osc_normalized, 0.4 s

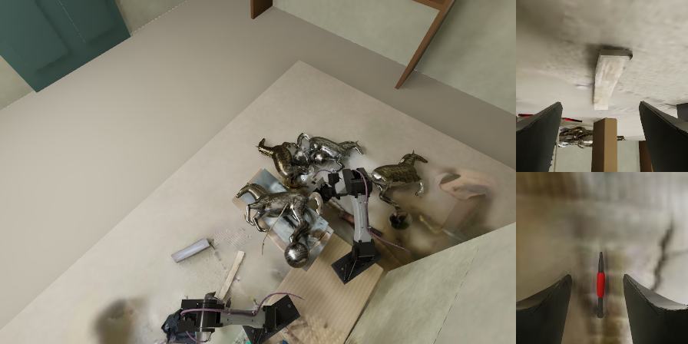R 388 -377 -230, 49 14 -86, 25 -97 -2, 51. L 197 384 -182, 19 -28 -94, 77 63 -3, 76. Camera 17 285 1257, 42 -25 -87, -51 -86 0

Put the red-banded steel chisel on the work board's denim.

[-0.001, -0.001, -0.011, -0.007, -0.009, 0.002, -0.17, -0.005, 0.005, -0.038, -0.012, -0.001, 0.005, -0.74]
